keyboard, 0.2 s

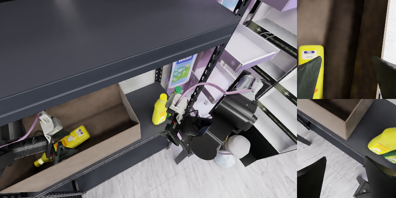R 64 479 196, -78 49 39, 46 1 89, 64. L -316 571 167, 67 58 46, 61 -8 -79, 86. Camera 800, 0 84 55, 100 0 0

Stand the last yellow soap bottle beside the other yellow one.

R> f1 s18 q3 L> a17 f10 w5 k1 q1 j2
